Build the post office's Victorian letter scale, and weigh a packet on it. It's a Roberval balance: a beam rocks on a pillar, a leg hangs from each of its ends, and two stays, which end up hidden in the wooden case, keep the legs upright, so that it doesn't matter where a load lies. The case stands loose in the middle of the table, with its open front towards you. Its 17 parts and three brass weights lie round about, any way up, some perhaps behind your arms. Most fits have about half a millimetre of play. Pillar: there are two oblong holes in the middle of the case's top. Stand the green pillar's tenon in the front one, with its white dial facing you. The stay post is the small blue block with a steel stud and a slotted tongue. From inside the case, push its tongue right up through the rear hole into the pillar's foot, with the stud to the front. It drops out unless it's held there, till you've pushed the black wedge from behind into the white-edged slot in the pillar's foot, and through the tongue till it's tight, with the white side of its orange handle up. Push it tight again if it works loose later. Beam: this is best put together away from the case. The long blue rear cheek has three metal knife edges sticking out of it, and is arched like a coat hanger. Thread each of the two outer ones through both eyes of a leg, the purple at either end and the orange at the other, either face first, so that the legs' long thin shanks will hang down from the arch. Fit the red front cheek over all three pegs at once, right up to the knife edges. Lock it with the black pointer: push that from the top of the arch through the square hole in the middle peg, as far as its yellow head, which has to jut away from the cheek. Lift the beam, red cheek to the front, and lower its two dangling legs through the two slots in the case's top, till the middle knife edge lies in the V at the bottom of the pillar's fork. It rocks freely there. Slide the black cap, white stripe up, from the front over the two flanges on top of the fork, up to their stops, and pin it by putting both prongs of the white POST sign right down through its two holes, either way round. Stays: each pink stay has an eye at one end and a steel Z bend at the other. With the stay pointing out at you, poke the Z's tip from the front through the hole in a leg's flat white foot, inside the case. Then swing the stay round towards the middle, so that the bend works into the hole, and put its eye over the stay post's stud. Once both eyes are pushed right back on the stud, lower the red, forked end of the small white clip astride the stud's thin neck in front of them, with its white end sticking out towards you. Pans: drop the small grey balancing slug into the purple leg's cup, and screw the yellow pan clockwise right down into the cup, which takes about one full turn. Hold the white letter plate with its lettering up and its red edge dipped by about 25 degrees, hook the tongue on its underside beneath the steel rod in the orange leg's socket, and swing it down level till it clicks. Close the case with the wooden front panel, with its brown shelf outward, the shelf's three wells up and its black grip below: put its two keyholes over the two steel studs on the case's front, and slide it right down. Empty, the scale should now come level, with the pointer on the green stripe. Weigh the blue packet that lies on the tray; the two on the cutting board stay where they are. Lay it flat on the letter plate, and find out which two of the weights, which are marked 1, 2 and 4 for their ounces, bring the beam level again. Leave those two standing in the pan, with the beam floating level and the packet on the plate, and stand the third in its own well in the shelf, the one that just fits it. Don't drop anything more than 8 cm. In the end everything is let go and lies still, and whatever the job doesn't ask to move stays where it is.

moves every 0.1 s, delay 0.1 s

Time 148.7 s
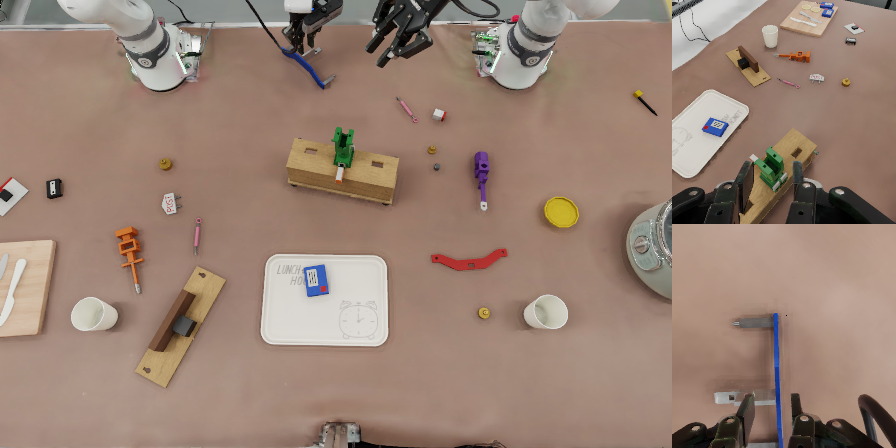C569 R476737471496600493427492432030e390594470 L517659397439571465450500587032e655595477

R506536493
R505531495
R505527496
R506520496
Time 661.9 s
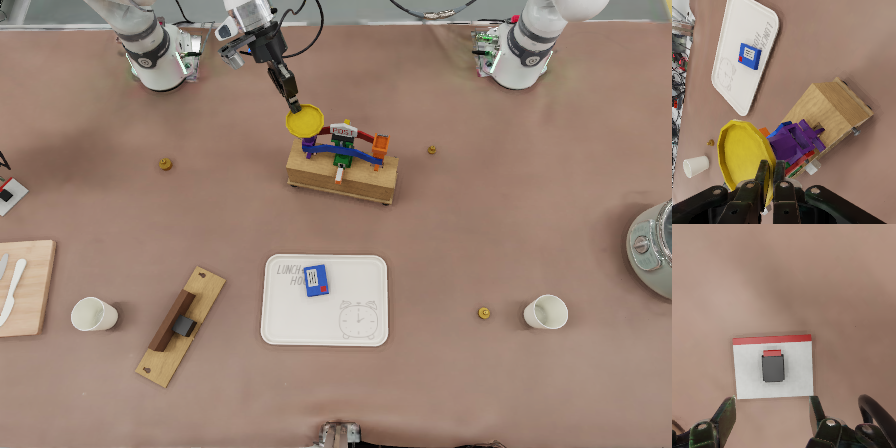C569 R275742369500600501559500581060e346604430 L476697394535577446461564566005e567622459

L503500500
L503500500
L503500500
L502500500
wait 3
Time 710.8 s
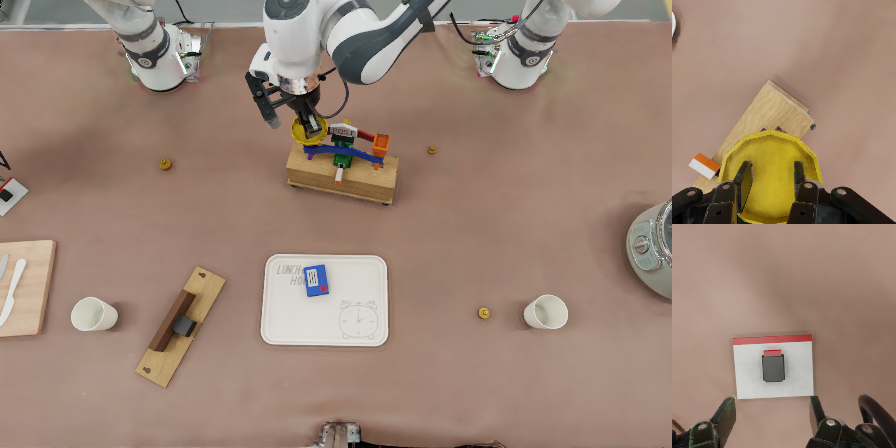C569 R275742368500600501559500581060e346604430 L481706387500600500458499591034e585610441

L502503497
L502503497
L502503497
L501503497
L501503497
L501503497
R496507502500500500491 L501494497
R492513504499499500491 L501484497
R488520506499499500491 L501473497
R486525506 L500462498
R489528503 L497453499
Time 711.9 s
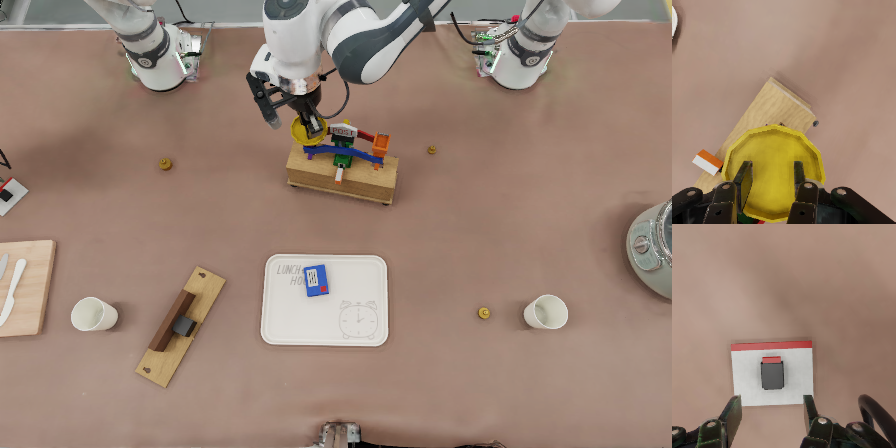C569 R273744370500600500558500581051e345606429 L483705387501600501458500591034e586610441

R493528499 L497447500
R497524496 L497449500500502504500
R498520495 L498453500501503506500
R499512496 L500462498502506511500
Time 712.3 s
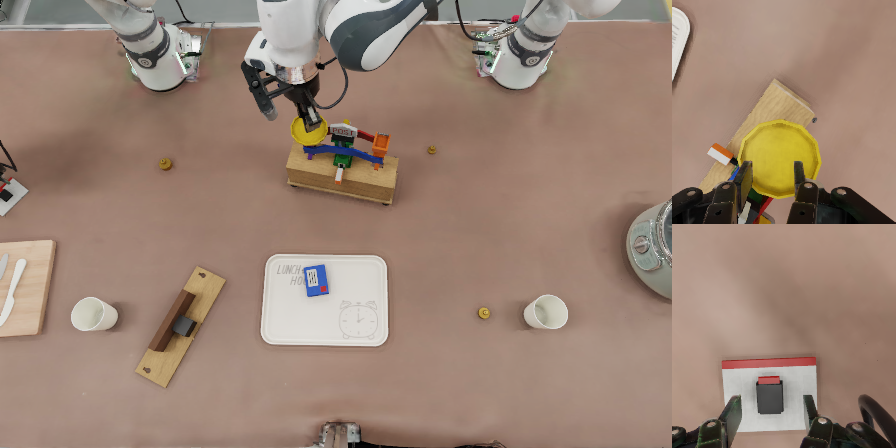C569 R271752371500600501558499581051e342609426 L482695386501600500459500591034e587609441

R498506497 L501468498504508515500
R498502497 L501473498505511522500
R498501497 L504477498505512527500
R499501497 L508477497503513531500
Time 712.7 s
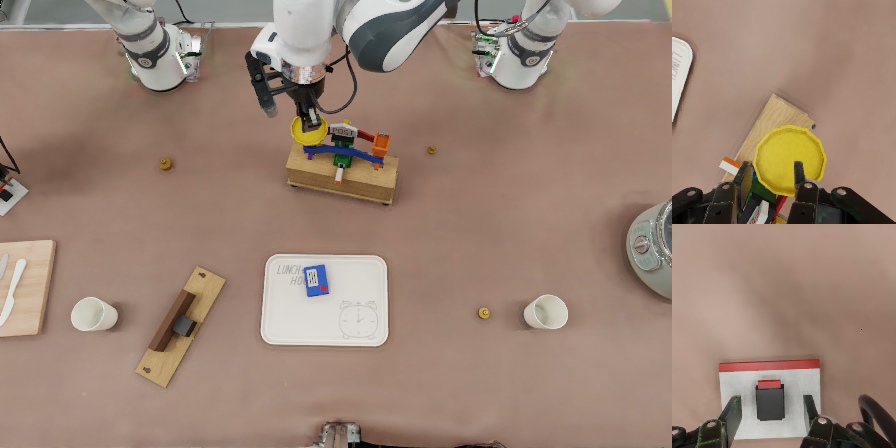C569 R271754371500600501558499581051e341610424 L481689381488599503469493595034e591606441

R499501498 L513476497500512533500
L517473495497510533500
L520471494495509533500
L526466492492508533500
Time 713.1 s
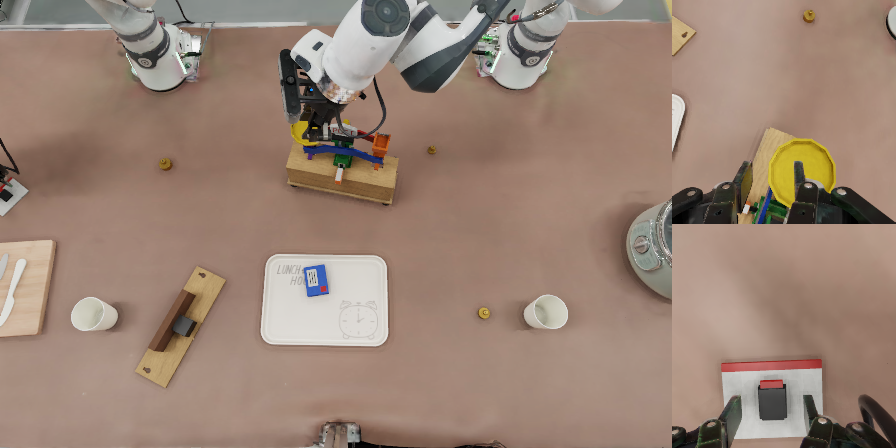C569 R271754371500600500558500581051e341610424 L483686375455589509489484598034e603600443

R500501499 L530462489490507532500
L537456487489507531500
L541451488488507530500
L540451490488506530500
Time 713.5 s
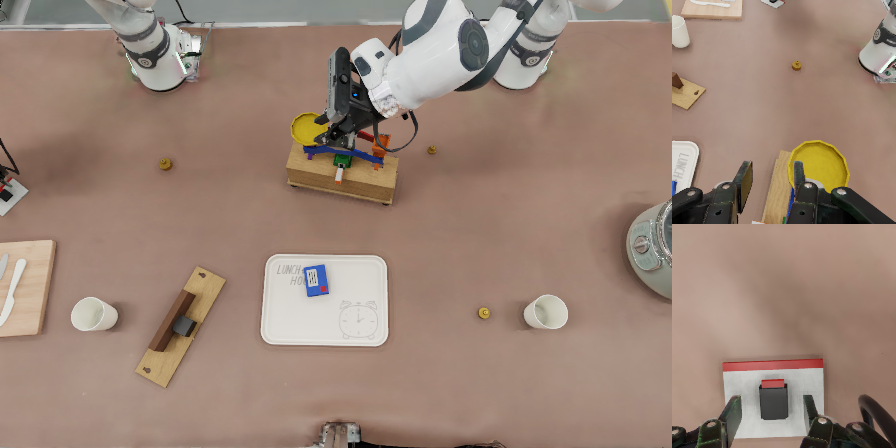C569 R271754371500600500558500581051e341610424 L490681370432573508502491600034e611596447

L537452494489505529500
L531457499490503527500
L525460501490502525500
L518465503491500521500
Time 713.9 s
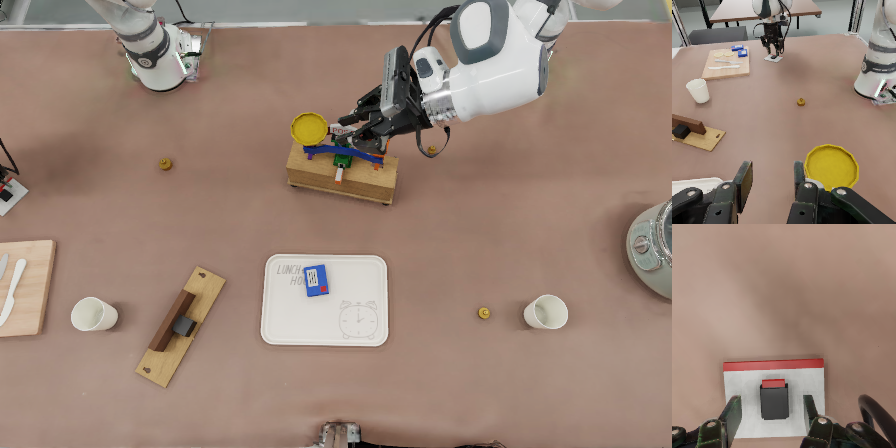C569 R271754370500600500558500581051e341610424 L501672365416553506509504599034e618593452

L514467504491499518500
L510470504493498515500
L508471504495498513500
L506473504497498510500
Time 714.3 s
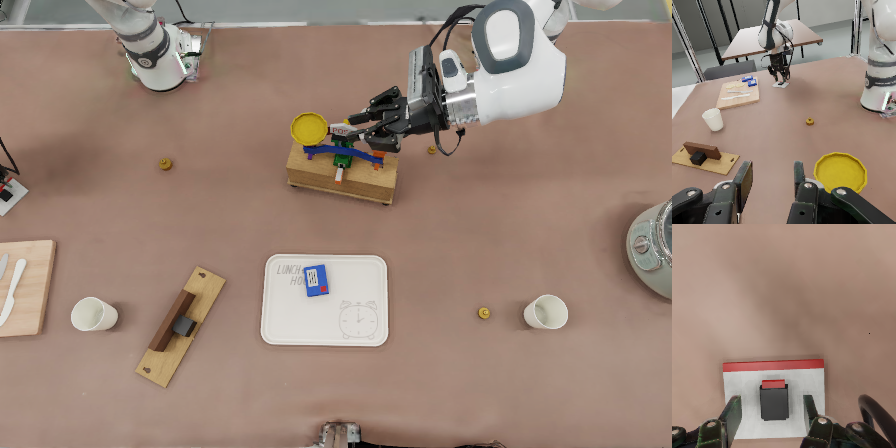C569 R271754371500600500558500581051e341610424 L505669365409541503509514599034e621592454

L504475504499498508500
L503476504499498507500
L502476504500498506500
L502477504500498506500
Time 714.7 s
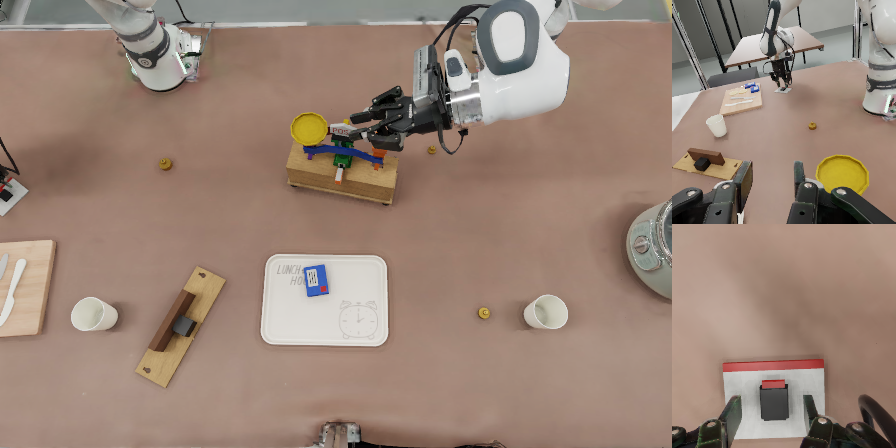C569 R271754371500600500558500581051e341610424 L505669365408539502509516598034e622592455

L502477504500498506500
L502477504500498506500
L502477504500498506500
L502477504500498506500
L502477504500498506500
L503480504500499505500
L503486503500499503500
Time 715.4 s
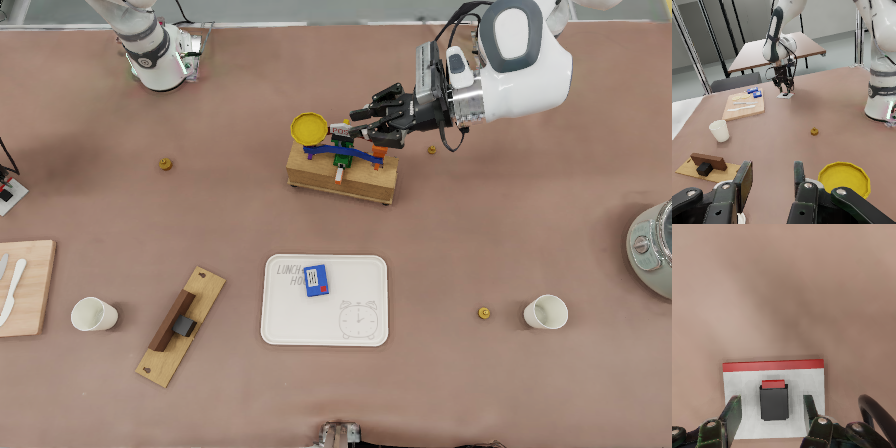C569 R271754371500600500558500581051e341610424 L505665365407536501508516598034e623592456

L502494502
hold
hold
hold
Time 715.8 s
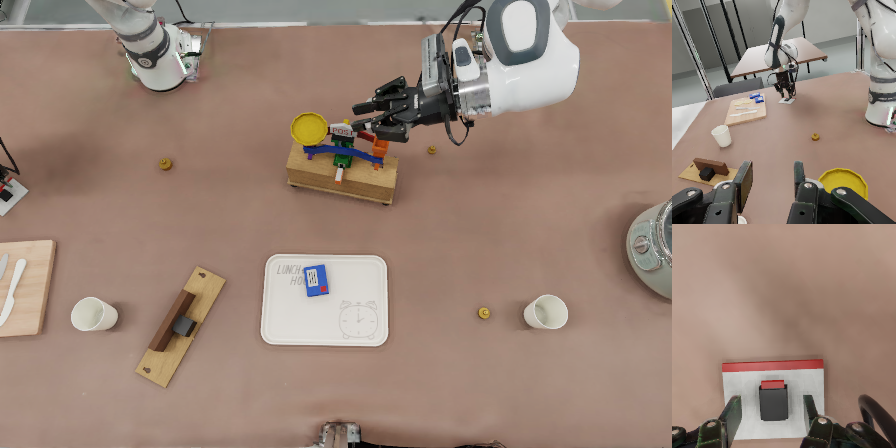C569 R271754371500600500558500581051e341610424 L506663366406534501507516598034e624591458

L498500499
L498500499
L498500499
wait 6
L499500498
R501503499 L499500498
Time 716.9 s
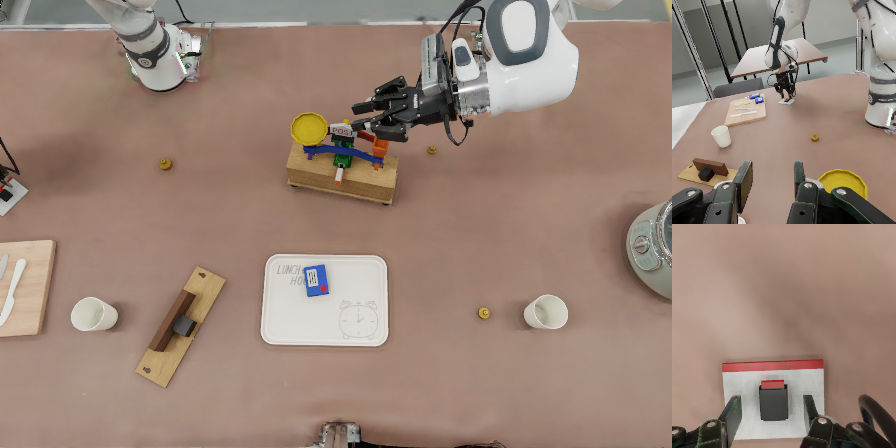C569 R271754371500600500558500581051e341610424 L506663366406534501507516598034e624591458

R501505499
R501508499
R500510499
R498509500
R497507500
